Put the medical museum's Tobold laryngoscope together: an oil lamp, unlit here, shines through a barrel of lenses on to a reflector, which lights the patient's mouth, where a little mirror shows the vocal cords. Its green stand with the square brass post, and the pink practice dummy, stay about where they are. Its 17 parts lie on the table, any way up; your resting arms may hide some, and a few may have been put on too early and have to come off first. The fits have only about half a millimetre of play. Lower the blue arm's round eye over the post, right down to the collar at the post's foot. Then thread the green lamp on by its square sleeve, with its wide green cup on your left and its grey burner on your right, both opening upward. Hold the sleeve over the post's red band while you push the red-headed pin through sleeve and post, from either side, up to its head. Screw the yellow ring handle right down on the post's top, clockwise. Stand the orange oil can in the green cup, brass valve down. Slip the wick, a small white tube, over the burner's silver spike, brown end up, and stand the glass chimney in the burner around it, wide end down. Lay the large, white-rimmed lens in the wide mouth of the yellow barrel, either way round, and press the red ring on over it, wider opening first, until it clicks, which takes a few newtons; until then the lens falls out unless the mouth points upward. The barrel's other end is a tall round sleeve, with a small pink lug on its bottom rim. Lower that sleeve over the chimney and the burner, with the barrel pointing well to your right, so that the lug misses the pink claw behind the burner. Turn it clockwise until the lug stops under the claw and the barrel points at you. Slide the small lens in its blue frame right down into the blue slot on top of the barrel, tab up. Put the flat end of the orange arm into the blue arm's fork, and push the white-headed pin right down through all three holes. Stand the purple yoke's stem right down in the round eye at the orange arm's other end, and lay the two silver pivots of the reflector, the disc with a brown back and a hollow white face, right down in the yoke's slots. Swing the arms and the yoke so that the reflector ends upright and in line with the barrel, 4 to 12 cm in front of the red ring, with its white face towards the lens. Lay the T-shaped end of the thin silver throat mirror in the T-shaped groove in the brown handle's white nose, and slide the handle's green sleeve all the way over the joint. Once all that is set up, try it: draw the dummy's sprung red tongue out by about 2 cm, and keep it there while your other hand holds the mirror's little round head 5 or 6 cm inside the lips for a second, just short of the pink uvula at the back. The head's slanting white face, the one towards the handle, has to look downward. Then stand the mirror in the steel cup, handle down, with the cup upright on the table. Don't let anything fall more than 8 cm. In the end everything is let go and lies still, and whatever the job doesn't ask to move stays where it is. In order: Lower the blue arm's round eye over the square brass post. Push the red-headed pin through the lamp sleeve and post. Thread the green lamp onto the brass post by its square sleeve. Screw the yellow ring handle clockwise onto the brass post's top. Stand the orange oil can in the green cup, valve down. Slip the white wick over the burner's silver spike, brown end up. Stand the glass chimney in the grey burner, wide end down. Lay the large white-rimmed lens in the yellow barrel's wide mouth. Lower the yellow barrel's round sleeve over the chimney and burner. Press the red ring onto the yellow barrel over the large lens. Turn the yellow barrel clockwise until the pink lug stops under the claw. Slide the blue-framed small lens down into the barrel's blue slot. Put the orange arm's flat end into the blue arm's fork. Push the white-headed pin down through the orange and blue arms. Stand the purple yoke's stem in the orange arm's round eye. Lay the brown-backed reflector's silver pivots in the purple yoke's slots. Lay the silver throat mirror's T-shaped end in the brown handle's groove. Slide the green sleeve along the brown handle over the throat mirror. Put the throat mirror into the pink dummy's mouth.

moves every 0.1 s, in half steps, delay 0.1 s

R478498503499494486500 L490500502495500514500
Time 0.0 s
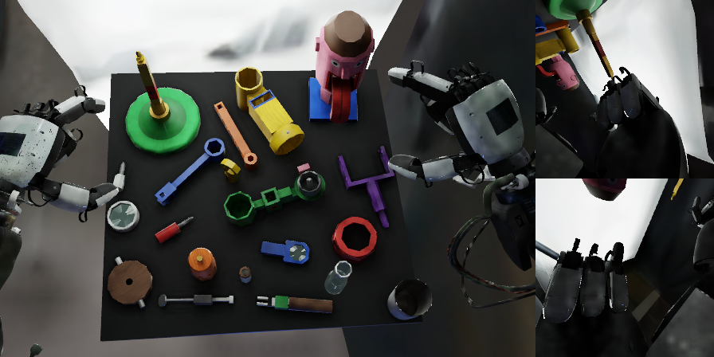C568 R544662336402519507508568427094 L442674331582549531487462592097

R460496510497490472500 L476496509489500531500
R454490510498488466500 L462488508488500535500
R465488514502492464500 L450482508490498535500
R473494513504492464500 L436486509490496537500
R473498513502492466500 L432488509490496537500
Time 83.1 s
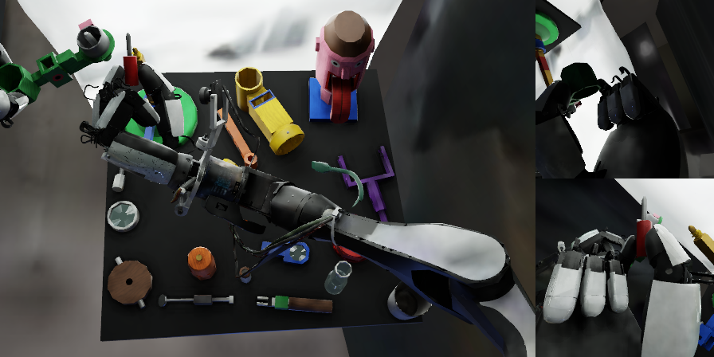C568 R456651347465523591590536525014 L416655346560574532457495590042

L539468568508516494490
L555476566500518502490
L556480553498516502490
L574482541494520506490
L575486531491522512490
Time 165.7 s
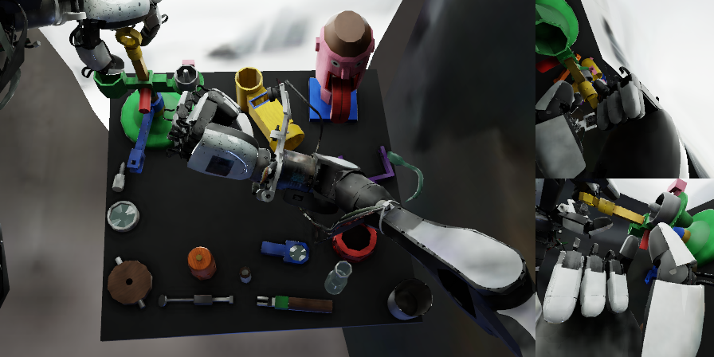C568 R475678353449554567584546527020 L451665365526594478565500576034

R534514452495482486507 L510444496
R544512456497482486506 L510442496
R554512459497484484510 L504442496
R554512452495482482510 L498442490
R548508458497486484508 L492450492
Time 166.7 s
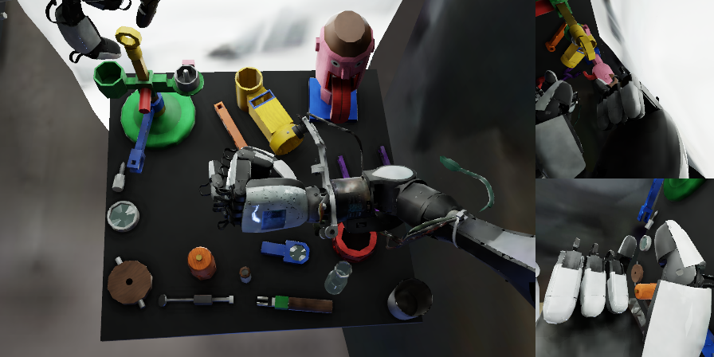C568 R487684329447572544582530549033 L455644357540587473562496578036

R516492457497486486509 L475498471491490482506
R508484458501486486516 L479502473489490484507
R502484446497482478515 L486502467481486479507
R500484462501488484512 L489502476487490485506
R498486458503490486523 L487508483487490489507
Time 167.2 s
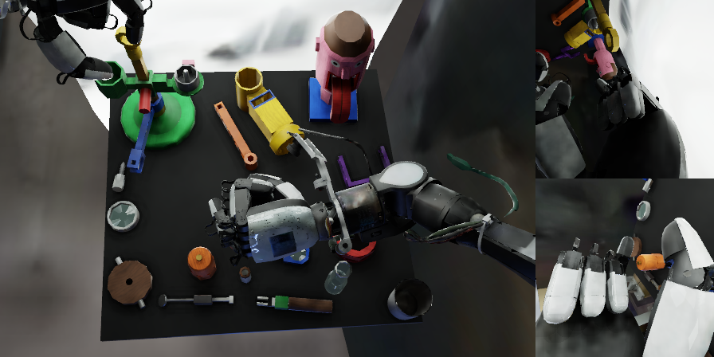C568 R488683315453582532578521560045 L454642348557574465555496583039

R499496442497490480521 L495506480481486487507
R500496446497490482516 L497506482483488489506
R488504449497488482520 L495510486484488491507
R482518447493486478517 L493512486477484489506
R482514463497488486513 L492512492484486493506
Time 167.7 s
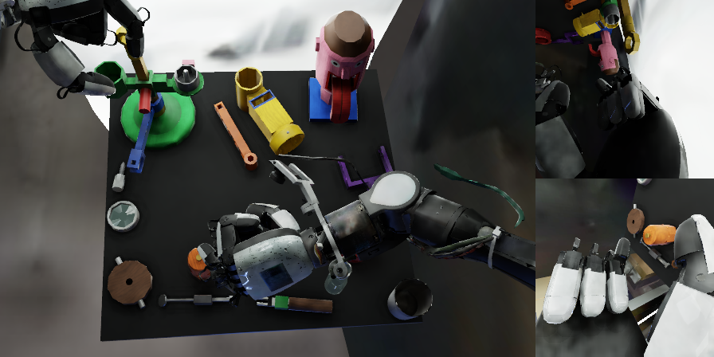C568 R487684302465591524575512566067 L456642343569560459548505588042

R469514469499486484516 L488512495484486495507
R454524468497482476514 L488510493476480491506
R445532476501482480514 L481512489471478489507
R443540483501484484511 L473512487473480489507
R463530490502490490508 L465512488473478489507
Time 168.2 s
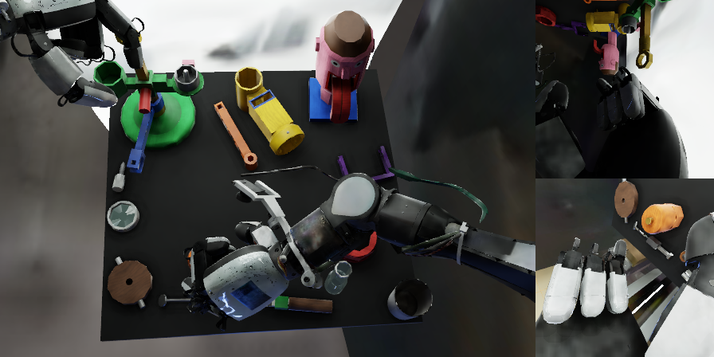C568 R481691296480596517568501573082 L455643340580544458537520591046

R478510493502494498506 L461510488471478489506
R490502494500498500505 L461510486471478489507
R496500498 L463508486471478489507
L463508486473480489507
L467508483473482487506
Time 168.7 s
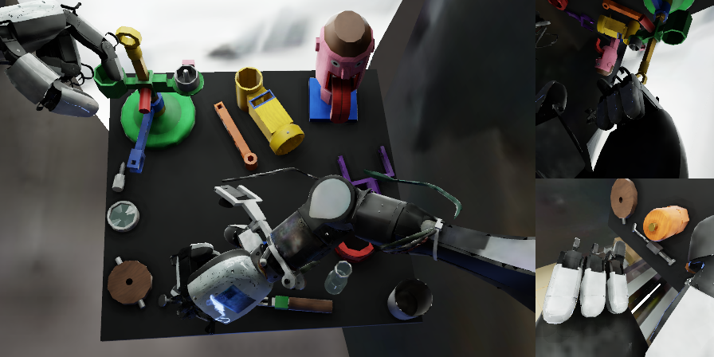C568 R477693295482597518566499575086 L449643336590523464524541588050

L473506485471482485507
L477508487469482487506
L488506493469484487507
L496506496469484487506
L508510500469486487507
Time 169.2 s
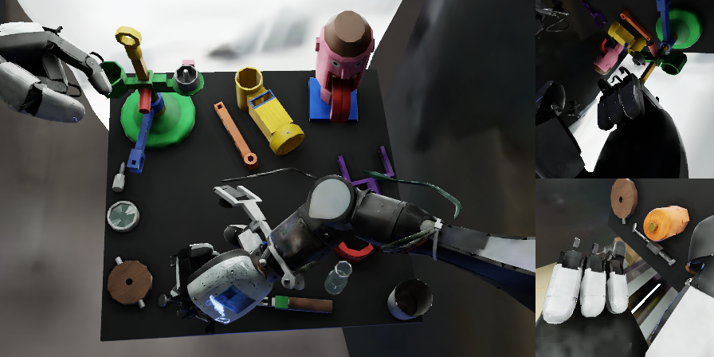C568 R477693295482597518566499575086 L447643333597502474519561577053

L518512503469488489506
L530518507466490492507
L541520510466492492506
L555528514468492493507
L559534515468492495506
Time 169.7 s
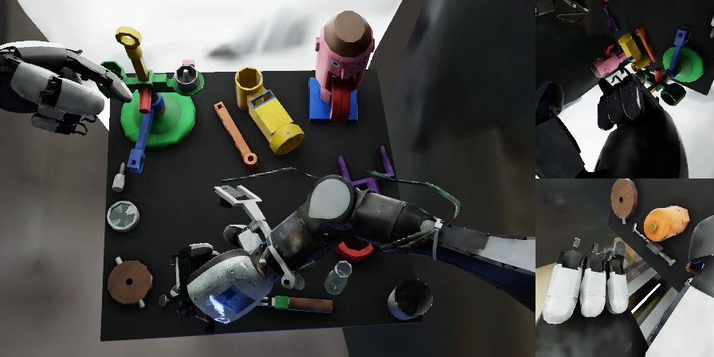C568 R477693295482597518566499575086 L453646333598485487520580557057

L561540511468494495507
L558540509472496497506
L548536508478498499505
L536532506484498499506
L526526505488496499506
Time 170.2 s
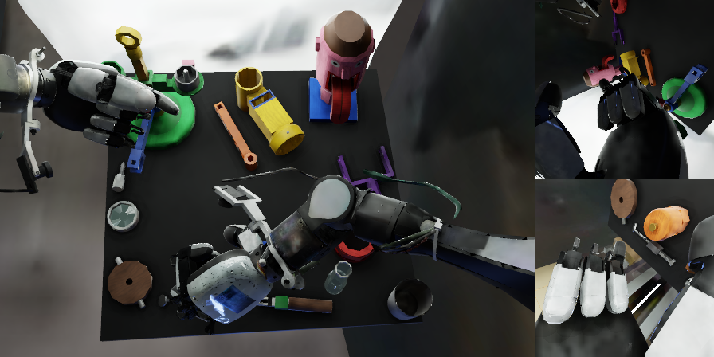C568 R477693295482597518566499575086 L466653335598479497521591536059

L520524505490496500505
L514520503492498500500
L512516503494498500500
L512514503496498500500
L510514504496498500500
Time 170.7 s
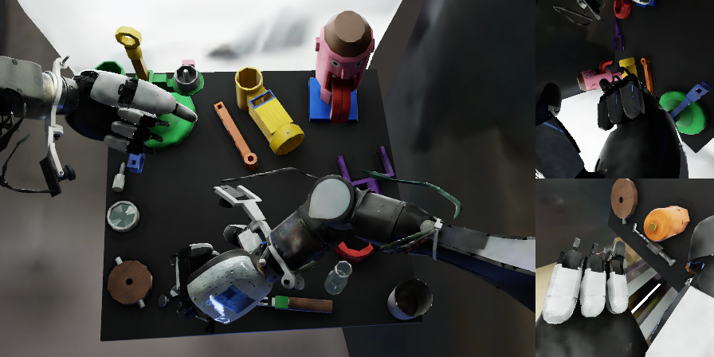C568 R477693295482597518566499575086 L471657336597477501521593529061

L508514504494498500500
L508514504494498500500
L504510504
L500506504
L496504504
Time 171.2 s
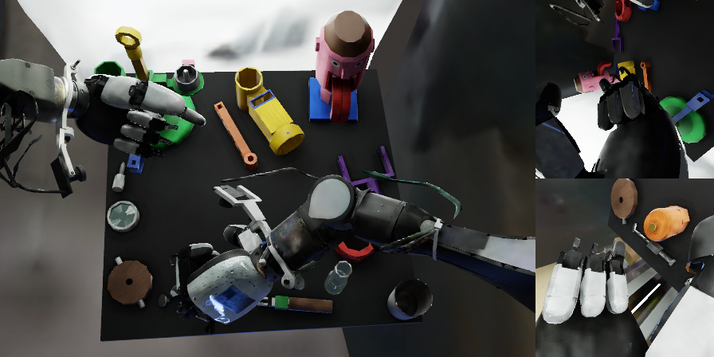C568 R477693295482597518566499575086 L473659336597477502522594525061

L496504504
L496504502
L496504502
L496502502
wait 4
R500510502500492500485
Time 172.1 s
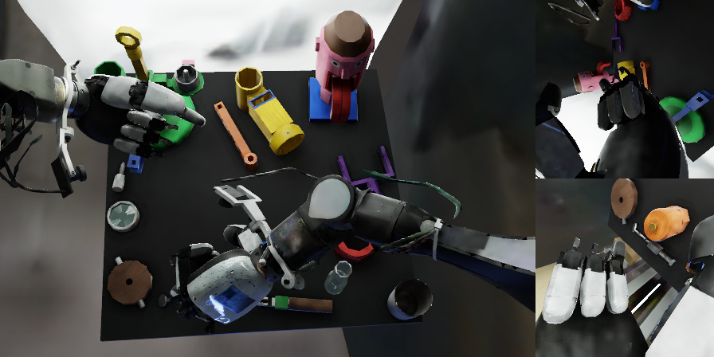C568 R477693295482597518566499575086 L473660336597477503522594525061

R498518504500484500485
R496528506498482500473
R494534502498482500478
R494524498498490498487
R492520494496494498493
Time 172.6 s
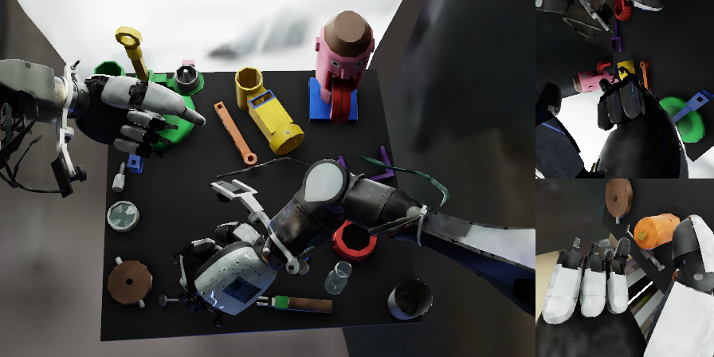C568 R477697298480596517558498582060 L473660336597477503521594525061

R492518496
R494522496
R498516498
R498514496
R498514498
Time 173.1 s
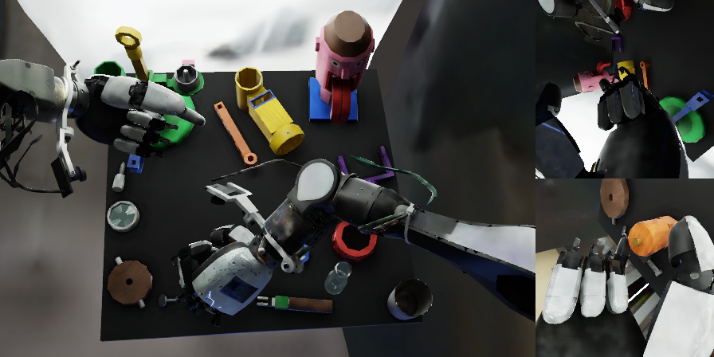C568 R476701298480597515556499583056 L473660336597477503521594525061

R498518498
R498518500
R498512498498500500460
R500506496498500500460
R500502496500500500460
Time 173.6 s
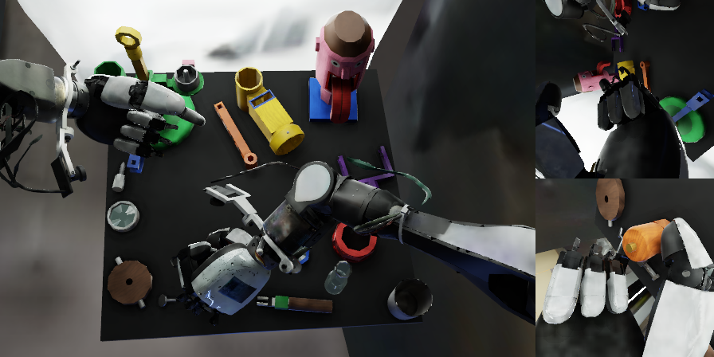C568 R475703298480597515556499583040 L473660336597477503521594525061

R500502496500500500468
R502502498498500500468
R502502498498500500468
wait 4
R504468500502498500490 L488472501500488500492
R506432502 L478444499500478500492
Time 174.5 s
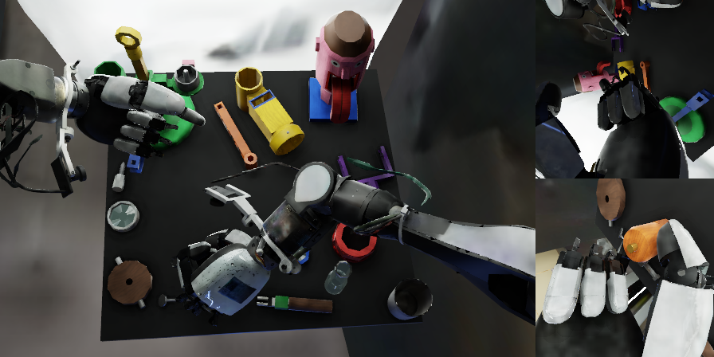C568 R475703298479597515556500583036 L473660336597477503521594525061

R523418513510500510490 L506464490496486498493
R539424528521502515490 L537502482490496496495
R560440533521506511490 L561532479484504499500
R564444533521506511490 L573536473482506497500
R560442533523506515490 L573540471480506497500
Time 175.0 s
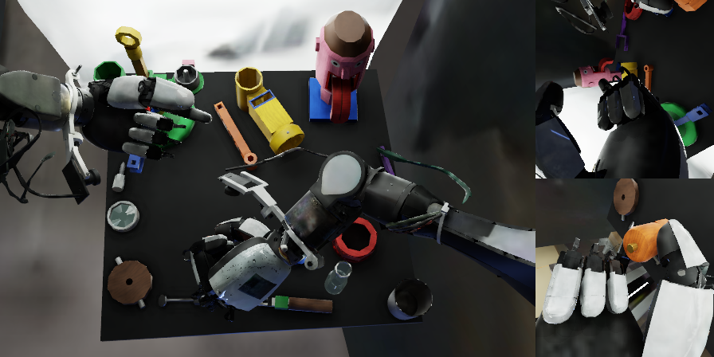C568 R482689299473593524555495584036 L478657335596477516520596518056

R557446529523506515490 L569540471482506499500
R557446531525506519490 L543526482490504498500
R556444536527504525490 L522510489
R552450540527506527490 L508502496
R548458542525506527490
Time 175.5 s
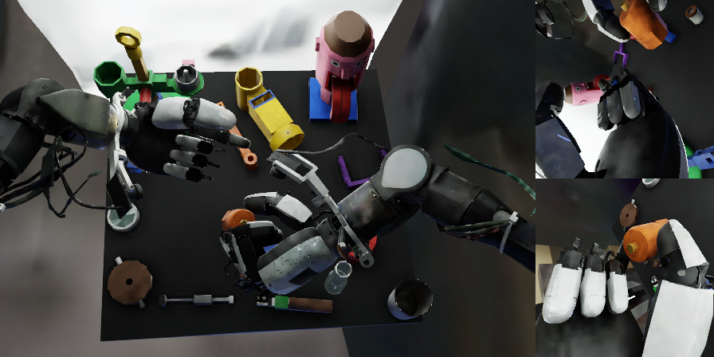C568 R492676305457579544556486581036 L489663331596477516522597508056

R542466540523506525490
R540468542523506525490
R540470536525506525490
R540472532525506525490
R539474524525506523490
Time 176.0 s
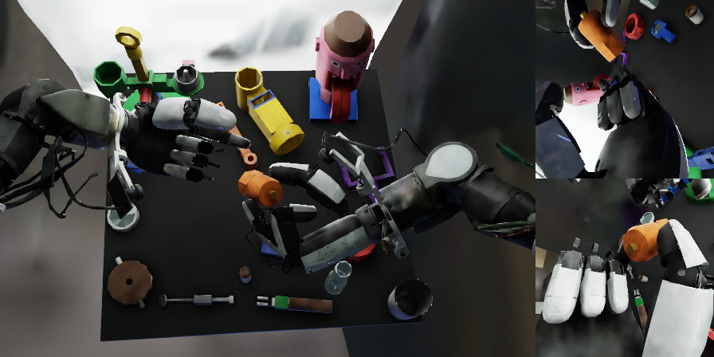C568 R500667313441553561562481577036 L489663331596477516522597508056

R539474520527504523490
R529476519525502525490
R521478521523500525490
R505484528523500527490
R491488528521498527490
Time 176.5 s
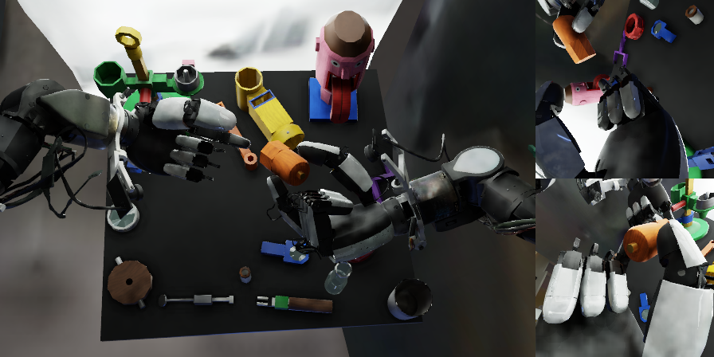C568 R508661318434525571567476570036 L489663331596477516522597508056

R485498519511498518490
R483500515511496516490
R485496515515498517490
R485496517511500518490
R485498513509498514490
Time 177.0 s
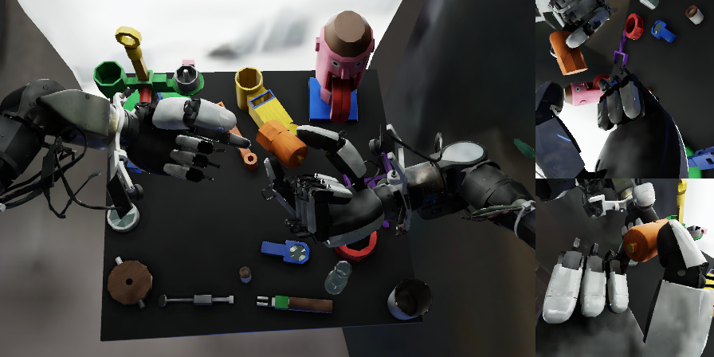C568 R507659324432501573571477567036 L489663331596477516522597508056

R486498511511498514490
R487498513513500515490
R485498513515502517490
R484500509511500516490
R488500503502498508490
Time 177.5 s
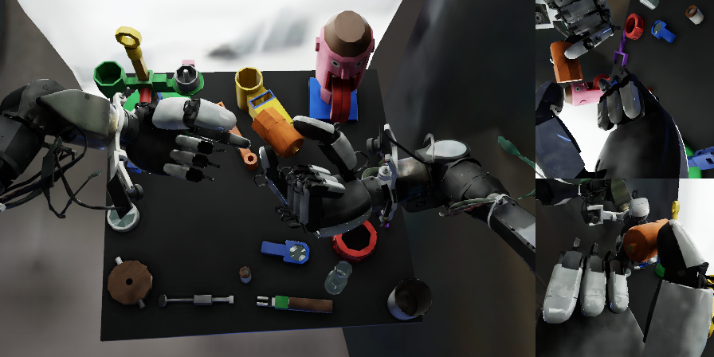C568 R505659327433485573574477563036 L489663331596477516522597508056

R492498498
R496496500
R498496500
R498494500
R498496500
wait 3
L516494503502496500500
L530490505504494498500
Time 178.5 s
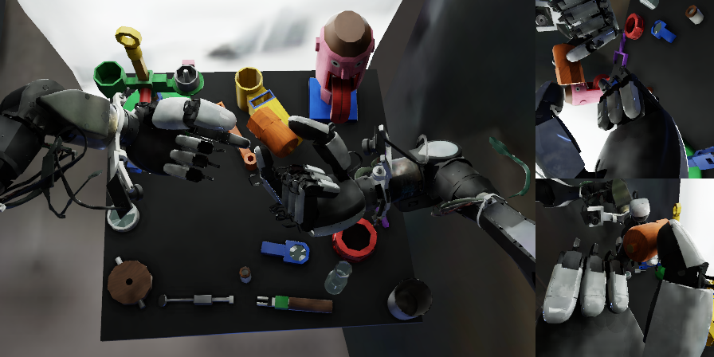C568 R504659327433483572574479564036 L489663331596477517522597508056

L536488500506496498500
L532490499
L526492499
L522494499
L518496499
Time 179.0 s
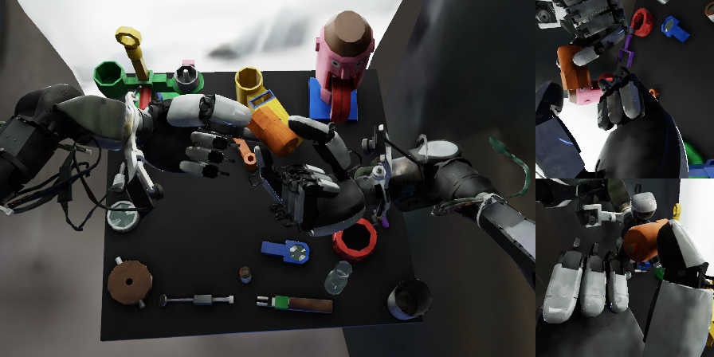C568 R504659327433483572574479564036 L494661332595476520522597511056

L518496499
L518494503
L520494505
L518494503
L512498499500500498460
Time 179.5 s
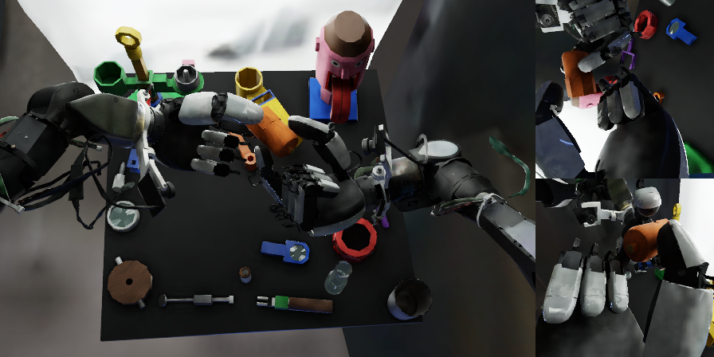C568 R504659327433483572574479564036 L498661332595476519522597511056

L506498500500500500460
L502498500500500500460
L502500500500500500468
L502500500500500500468
L502500500500500500468
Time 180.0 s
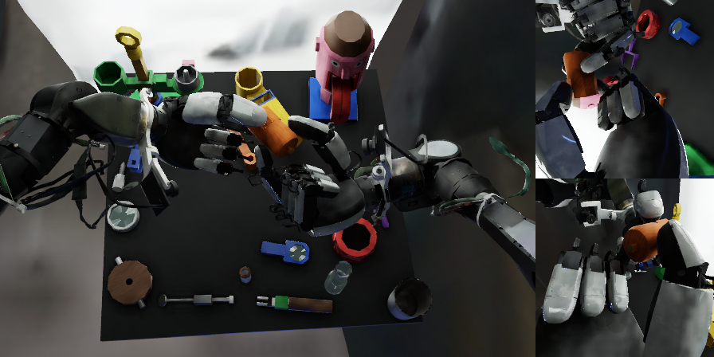C568 R504659327433483572574479564036 L499660332595476519522597512036

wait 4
R502500500500500500519
R502500500502500500519
R500500500500500500515
R500502502498500500509
R500502502500500500506
R500502500500500500505
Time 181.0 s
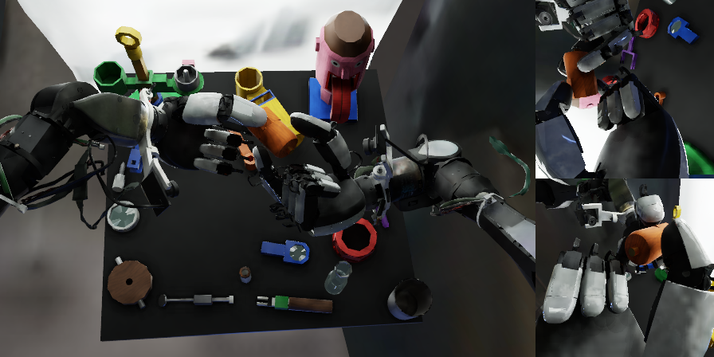C568 R504659327433482572574479564043 L498661332595476520522597512036

R498502500500500500505
R500502500500500498505
R511506485
R523508475
R527510475
R522506489
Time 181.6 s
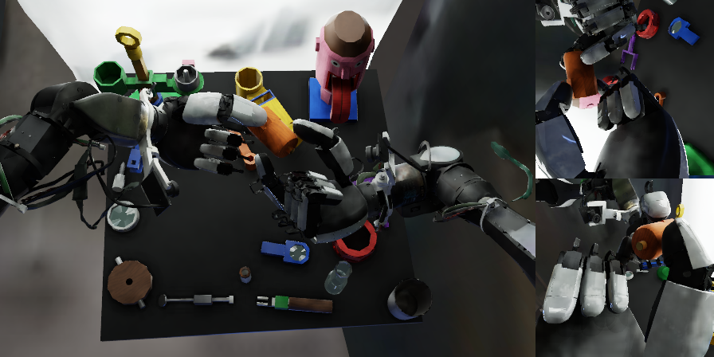C568 R505660324433482572574479564044 L499661332595476520522597512036

R520502491
R518502489
R517504487
R515504487
R516502489
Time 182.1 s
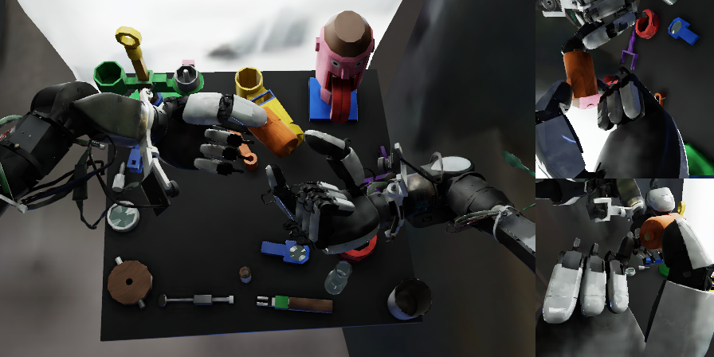C568 R508661322433482572574479564044 L499661332595476520522597512036

R516502489
R516502489
R510502494
R506502500
R504500502
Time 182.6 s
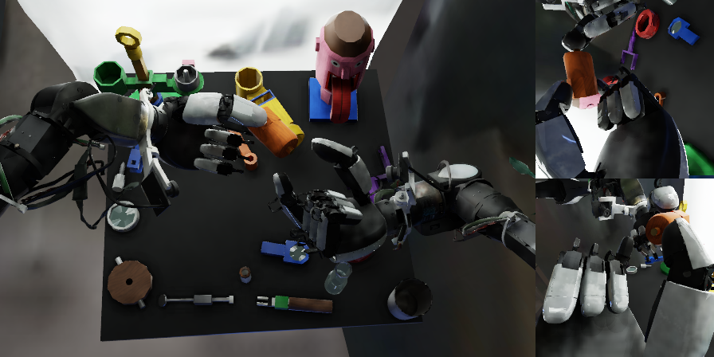C568 R511661319433482572574479564044 L499661332595476520522597512036

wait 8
R506498494488500495505 L470500503510498508490
R512496489475500489505 L440500505521498515490
R516494489482500491500 L436498507519496515490
R520490489484500491505 L426500509519494515490
R517492487475500487505 L420500508523494519490
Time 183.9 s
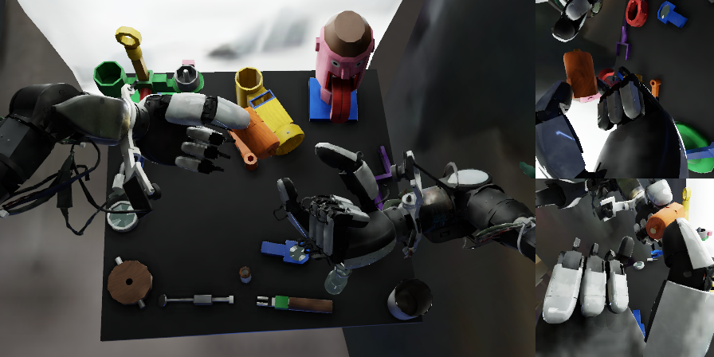C568 R512661317432496573573484567045 L491661333597482517514596522036

R517492485481500489505 L432500505519494515490
R517488485484500491505 L430498507519494517490
R515492483475502487505 L424500509523492521490
R511492485484502491505 L438498507519494515490
R511490483481502489505 L436498511519492519490
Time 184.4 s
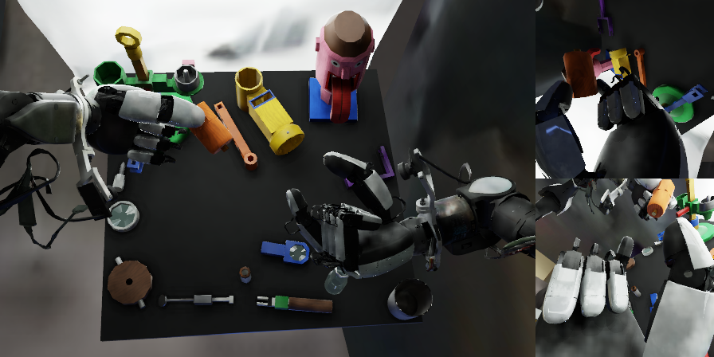C568 R515661313432519571571492570046 L476661335598494519499592539036

R511496481471500485505 L433498517521490525490
R511494477471502485506 L445492523523488529490
R511494477473504483506 L457490524521486529490
R509496482473504483506 L471492513521492531490
R509496484473504483505 L474494505522496533490
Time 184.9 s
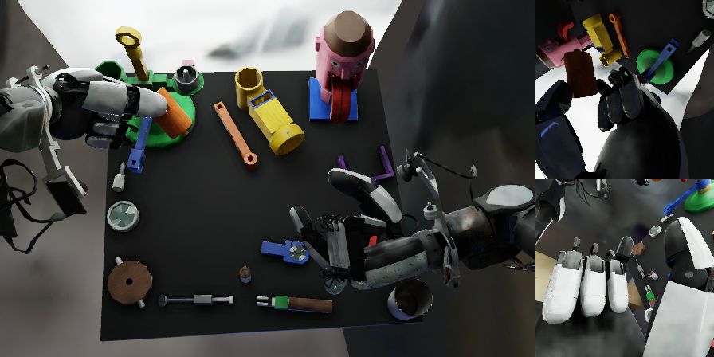C568 R516662307437546562571502571048 L463660340595511528474581554036

R507500488473506483506 L470496499520496533490
R506500490473508483506 L462498498520496533490
R504500496473510483506 L452500500520494535490
R502500500475510485506 L448500502522494535490
R500500504475512485506 L444500507522492533490
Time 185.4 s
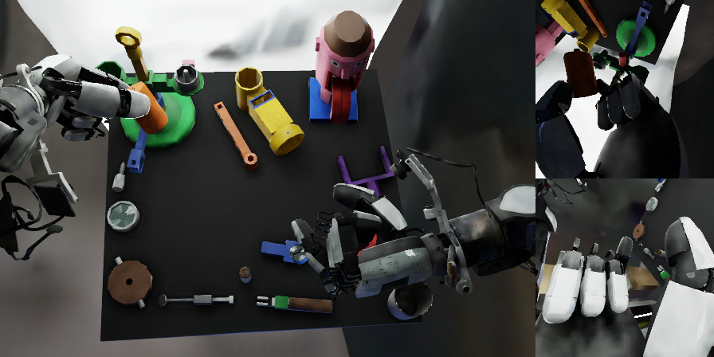C568 R517664304449572547575511565050 L455659341588532535452559565036

R498500504473512485506 L442500509520492533490
R494498506475512487507 L445500519520492533490
R490498506475514487506 L451500526522492533490
R484504501475514489507 L456502540522492533490
R476508497476512491507 L460504552522492533490
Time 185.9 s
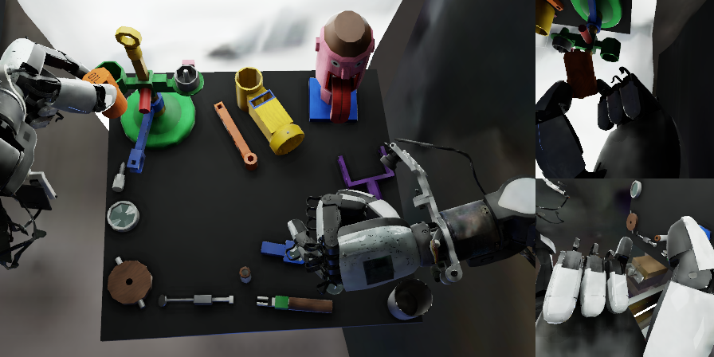C568 R517666304464588531583516553053 L444657346576545548436534569036

R476520493473508489507 L477510563521494529490
R476524493476506491506 L493516570521498529490
R478518493484504493506 L505516556515502523490
R480526495480506491506 L516534543511504518490
R480536495473510489506 L516550541509502514490
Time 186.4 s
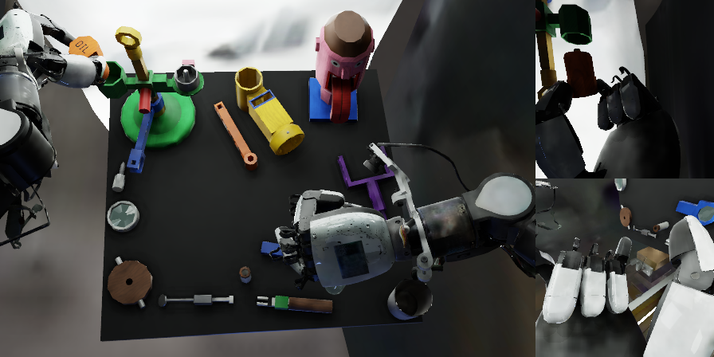C568 R514671303475596512589518541056 L437659359562551560428506569036

R478542497471510489506 L511542524503504512490
R478542499469510489505 L508520508500504506490
R478542501469512487506 L506502504
R476540501469512487505
R474536503471512489505
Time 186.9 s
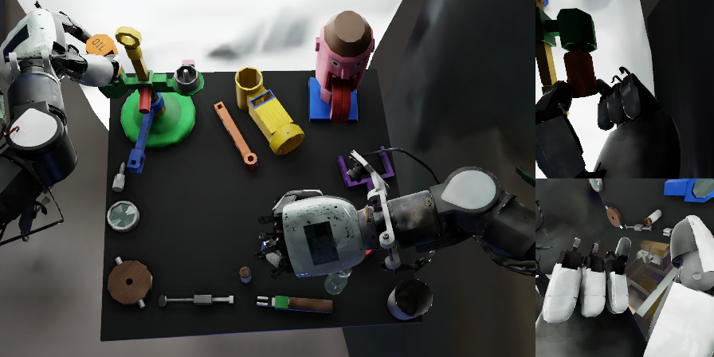C568 R510682301486598484596518523059 L440665365561551561429500571036

R472536505472514491505 L496500500
R470534505472514491505
R470532503471514489505
R466528504472516491506
R464526504472516491505
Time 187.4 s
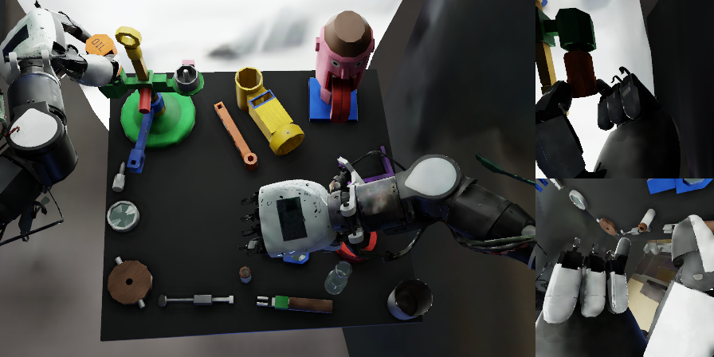C568 R506690302490591459599513504061 L440665365561551561429500571036

R462524506472516493505
R460522506474516493505
R458518504474518493505
R458516504476516495505
R466510504486510497505
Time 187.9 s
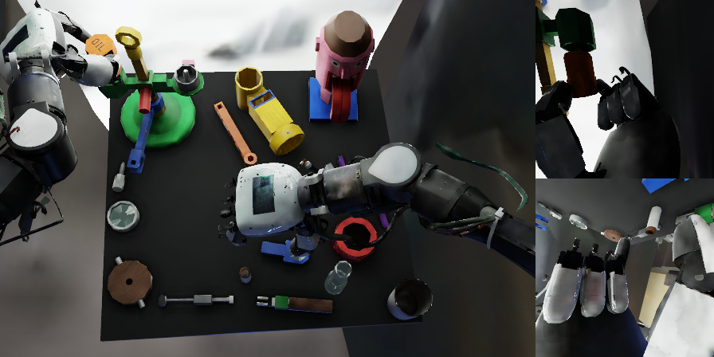C568 R500694303487579440599505486062 L440665365561551561429500571036

R474510497492504498505
R480510491494502500500
R484512491494504500500
R486512491494504500500
R488512491494504498500
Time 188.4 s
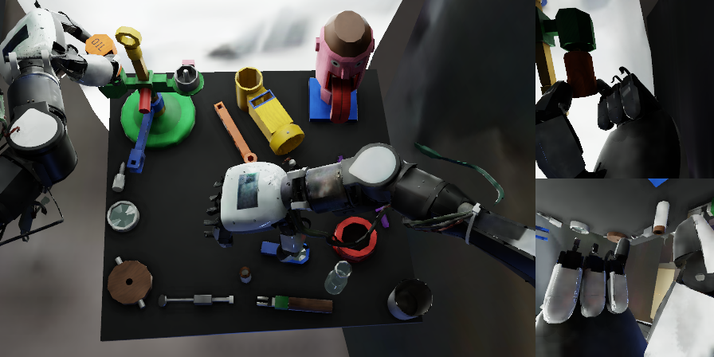C568 R495697302484573433598502479063 L440665365561551561429500571036

R486510491494504498500
R488508495
R492504496
R494502496
R496502498
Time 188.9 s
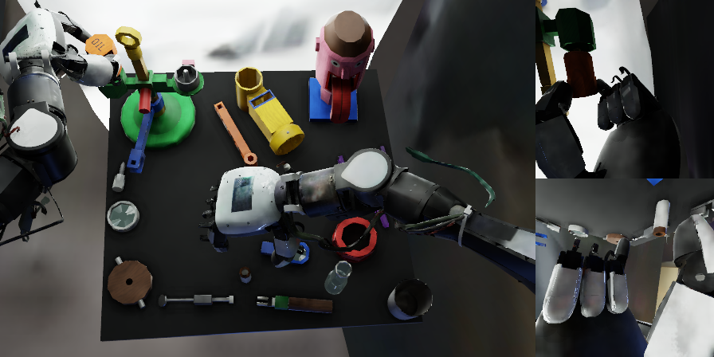C568 R494699301483571431597500476063 L440665365561551561429500571036

hold
hold
hold
hold
hold
hold
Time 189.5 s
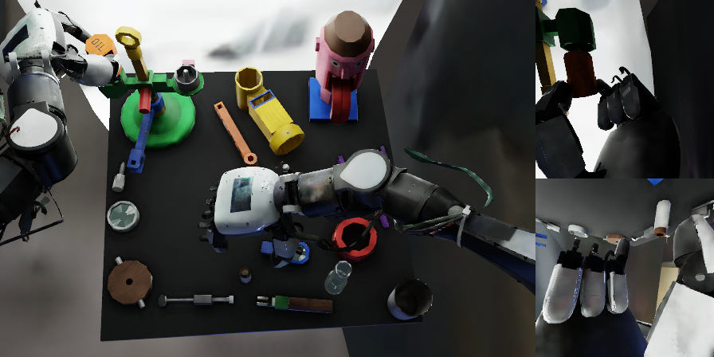C568 R493699301483571431597500476063 L440665365561551561429500571036

hold
L496502500498500502490
L494506500496500504490
L494510500
L498510500
L500508500
L502504500
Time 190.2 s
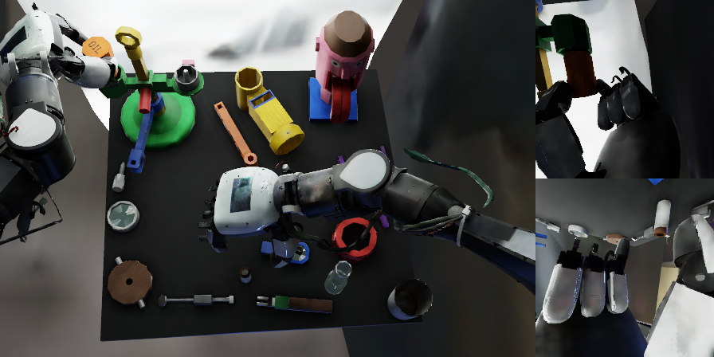C568 R493699301483571431597500476063 L438666364559553560429499570036

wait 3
L502500502
L502498504
L502498504
L502498502
L504504500
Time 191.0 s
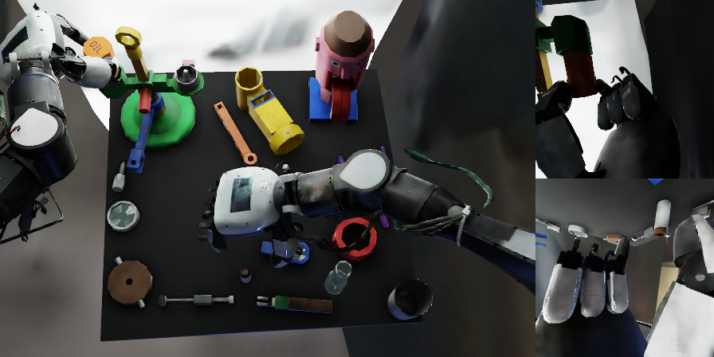C568 R493699301483571431597500476063 L439667365559553561429499570036

L504510500
L502510500
L500512500
L500512500
L500508500
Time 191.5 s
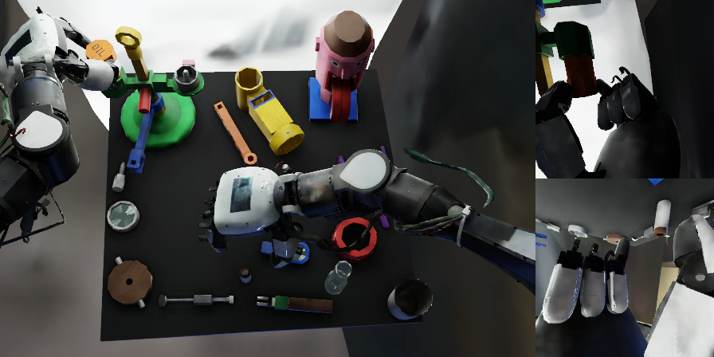C568 R493699301483571431597500476063 L439668365559553561429499570036

L502504500
hold
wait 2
L500508500
L500512500
L502516500
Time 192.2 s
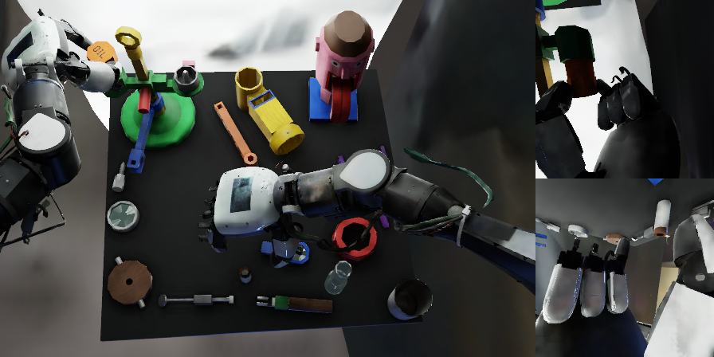C568 R493699301483571431597500476064 L439669365559553561429499570036

L502516500
L502516500
L502518500
L502516500
L502512498
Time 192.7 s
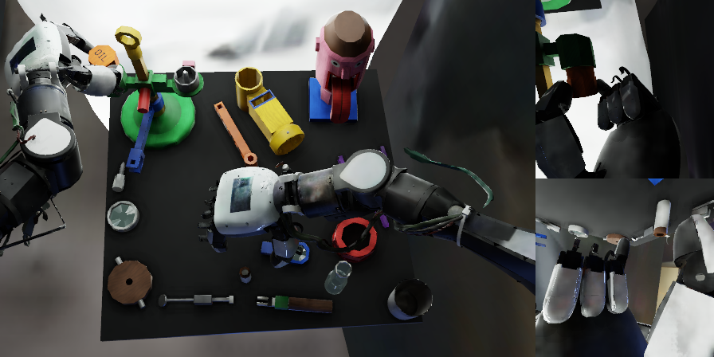C568 R493699301483571431597500476064 L439672365559552561429499570036

L502510498
L502508498
L502508498
L502508498
L502506498
L502506498
L502506498
L502506498
L502506498
L502506498
L502506498
L502506498
L502506498
L502506498
L502506498498500498517
L502506498498500498517
L502506498498500500513
L502498500500500500508
